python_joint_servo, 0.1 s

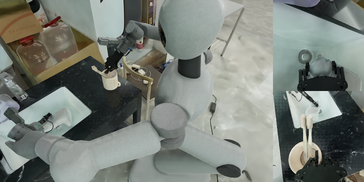R joints 57 53 -44 -120 87 68 -6, 424 -49 121, 40 60 -69, 83 -56 0, 9. L joints -85 41 112 -46 -114 38 -26, 632 283 -55, 48 -52 -70, -20 -85 49, 67. Camera -16 503 723, 28 -60 -75, -91 -42 0
right.servo_j([0.990, 0.920, -0.768, -2.089, 1.511, 1.185, -0.104])
right.gripper.move(0.009)
left.servo_j([-1.479, 0.712, 1.957, -0.801, -1.982, 0.659, -0.456])
left.gripper.move(0.067)

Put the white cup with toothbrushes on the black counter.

right.servo_j([1.046, 0.830, -0.842, -2.088, 1.604, 1.178, -0.244])
right.gripper.move(0.000)
left.servo_j([-1.429, 0.685, 1.957, -0.753, -1.987, 0.622, -0.464])
left.gripper.move(0.056)
